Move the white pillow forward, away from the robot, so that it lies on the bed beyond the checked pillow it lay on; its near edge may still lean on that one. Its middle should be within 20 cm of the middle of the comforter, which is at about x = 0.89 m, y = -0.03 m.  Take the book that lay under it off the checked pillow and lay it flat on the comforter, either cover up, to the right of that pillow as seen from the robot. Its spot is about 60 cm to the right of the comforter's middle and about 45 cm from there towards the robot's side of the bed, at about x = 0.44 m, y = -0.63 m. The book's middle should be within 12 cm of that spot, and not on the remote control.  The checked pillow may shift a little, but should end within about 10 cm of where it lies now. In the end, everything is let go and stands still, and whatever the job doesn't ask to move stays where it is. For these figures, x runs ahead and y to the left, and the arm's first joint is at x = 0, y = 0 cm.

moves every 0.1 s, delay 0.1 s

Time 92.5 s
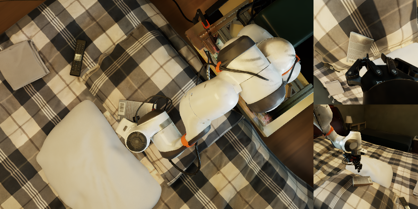C586 R487856251501599512522511403052e566716288

R544490537503515504500
R541491535502514504500
R533491527501511504500
R529492523501509503500
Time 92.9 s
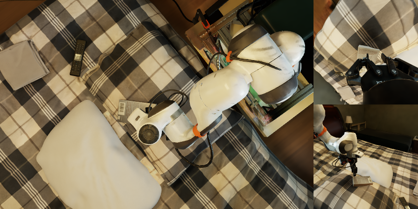C586 R498855261503599515507515401052e573711294

R524492520501508503500
R522493518501508503500
R519494516501507503500
R517494514501506503500
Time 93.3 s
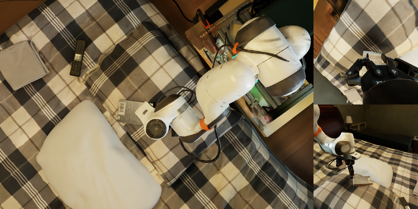C586 R503854265503599516500516401052e576709298

R515495513501504503500
R513495511500504503500
R513495511500504503500
R512495510500504503500
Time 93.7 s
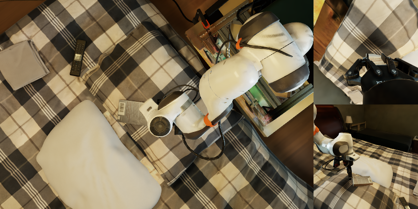C586 R507854268504598517495517402052e578707300

R511495510500503503500
R508496507500502503500
R506496506500501503500
R504496504
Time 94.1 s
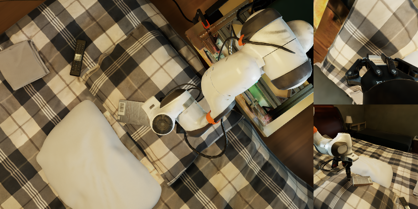C586 R509853270504598517493518402052e579707302

R504497503
R503497503
R503497503
R503497503
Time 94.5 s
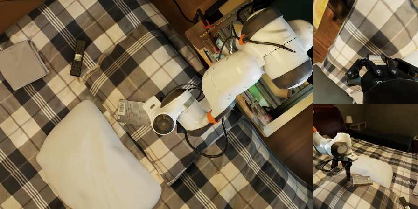C586 R509853270503598518493518402052e580706303

R503497502
R502498501
hold
hold
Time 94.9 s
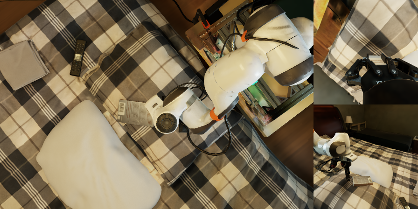C586 R510852271501599517492517402052e581706305

hold
R498501500
R498501500
R498501500
R498501500
R498501500
R498501500
R496516496500501500500
R494530492
R493537491
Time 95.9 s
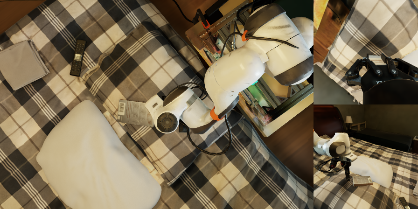C586 R510853270501599517492517402052e580706304

R490542490500503499500
R486543488500503498500
R480532493499499498500
R474523499499494498500
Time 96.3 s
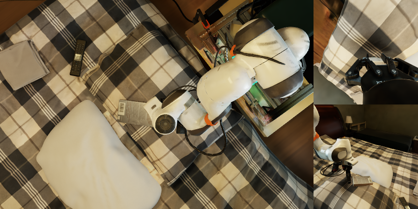C586 R508863269500599517490517402052e574710296

R472513507497486498500
R472507512496480498500
R474504514494476498500
R475504514494475498500
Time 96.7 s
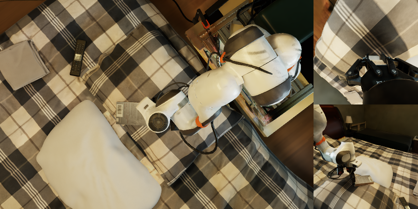C586 R500867271499599516503516401052e568713293

R475504512494474498500
R474505511494473497500
R473506508493473497500
R471507506493473497500
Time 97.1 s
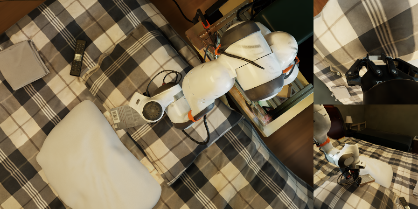C586 R493867276497599511529511405052e565714296

R471507504493475497500
R472508501494476497500
R473508497495479497500
R474508494495482497500
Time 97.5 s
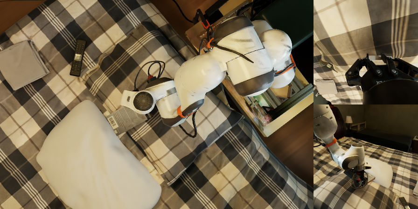C586 R486868279497600505551506414052e560716300

R482507493496488497500
R489506494497493497500
R500492498498497496500
R507477502498498496500
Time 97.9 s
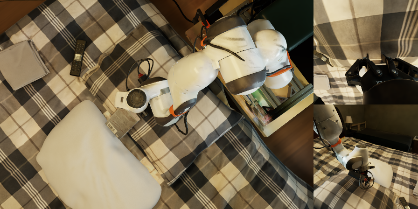C586 R480869278496600503560505420052e556718301

R508472503495503496510
R508471503492508496510
R509476503488514495507
R511482503486517494500
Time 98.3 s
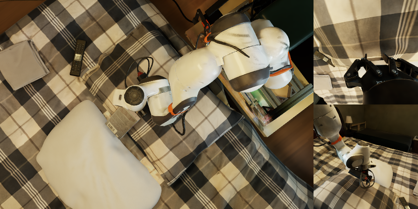C586 R479864279498600498554500416062e558716303

R511487502485518494500
R510489501485518494500
R509490499485519494500
R508490497484519495500
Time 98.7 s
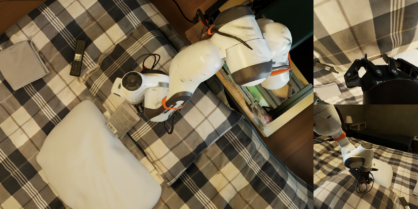C586 R480862281500599485536486408062e559714307

R507490496484519495500
R507490496484519495500
R506490496484518495500
R505490495484518496500
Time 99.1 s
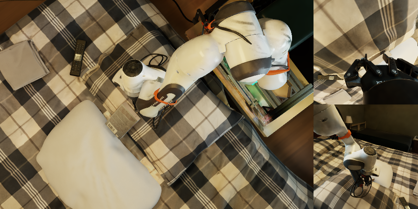C586 R480861281499597474517474405062e559714309

R504490494484519496500
R503490494483519496500
R503491493483519496500
R502492493483519497500
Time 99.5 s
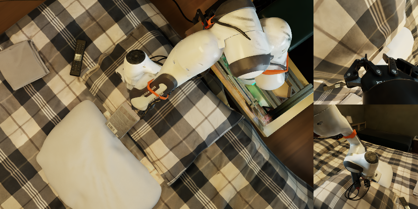C586 R479860281495592460493460409062e559714312

R501493492483519497500
R500494491484519497500
R499495491484519497500
R498496490484519498500
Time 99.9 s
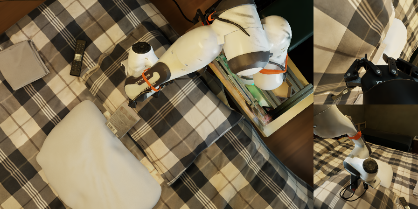C586 R478860280490587451475450417062e559714314

R497498490483519498500
R496500490483519498500
R495500490483520498500
R494501490483520498500
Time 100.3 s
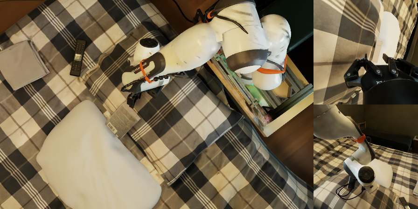C586 R478860279481580443456441432062e558715315

R495499491487514499500
R496498492491507501500
R497497493495503502500
R497495493496501502500
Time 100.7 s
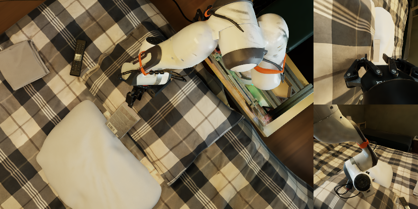C586 R477861279475575439446437444062e556716317

R497495493496500502500
R497495493496500502500
R497496495497500502500
R497497497
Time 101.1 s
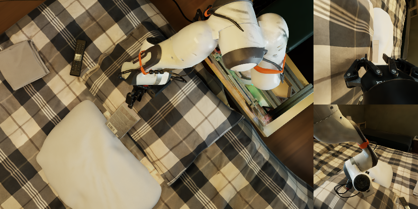C586 R477860277474574438446435446062e556716317

R498499499
hold
hold
hold
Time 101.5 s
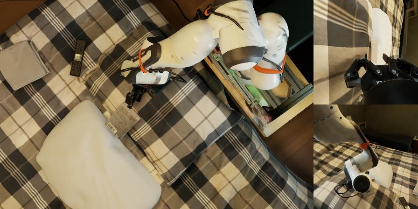C586 R476859277473573437447434447062e556716317

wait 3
R498503495
R495506490
R493509486499500499500
R492511484
R491514484
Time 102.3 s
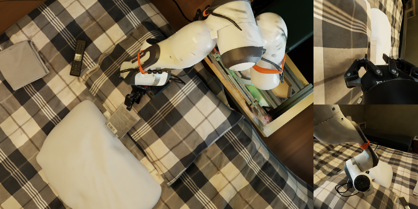C586 R475860274473572436447433448062e555717317

R491515485
R491515485
R491515487
R491514487
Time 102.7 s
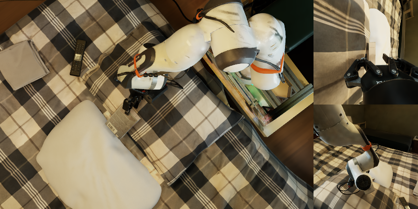C586 R473863269474570434447432449062e551719317

R491513488503500499500
R491512488503500499500
R490512488503500499500
R492510493504501499460
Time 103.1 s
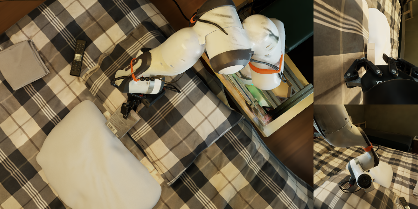C586 R470865265475570433447432449062e547722316

R495508496504501499460
R497506499503501499460
R497503500503501499460
R498502500503502500462
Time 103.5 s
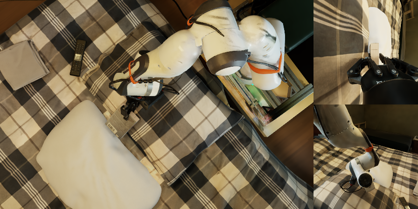C586 R470867264475570433447432449033e546724315

R498502500503501500473
R498502500503501500473
R498501501503501500473
R499501502
